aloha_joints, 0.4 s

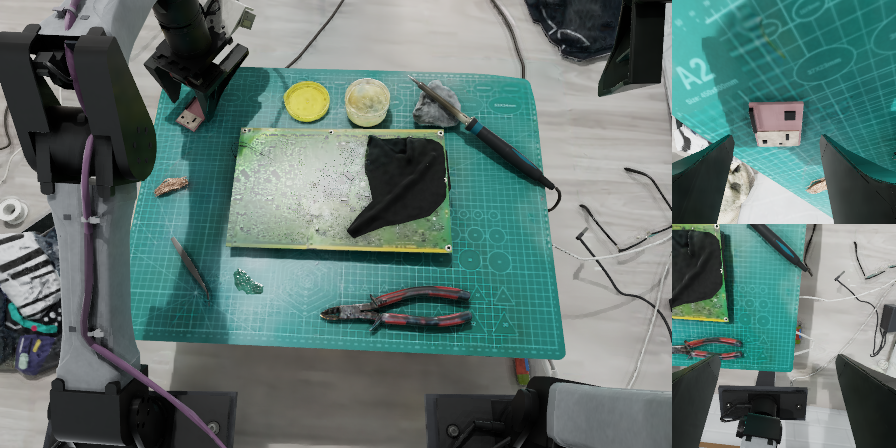R joints -10 86 111 -88 -6 -10, 277 -269 316, 48 2 -88, 3 -100 0, 87. L joints -3 149 137 -79 0 28, 460 220 25, -3 -1 -100, -52 -86 2, 64. Camera 23 -8 631, 36 1 -93, 1 -100 -1
[-0.055, 2.598, 2.384, -1.384, 0.006, 0.489, 0.74, -0.181, 1.495, 1.945, -1.527, -0.104, -0.182, 1.00]

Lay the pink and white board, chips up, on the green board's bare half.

[-0.054, 2.599, 2.328, -1.326, 0.003, 0.472, 0.73, -0.181, 1.495, 1.945, -1.527, -0.104, -0.182, 1.00]
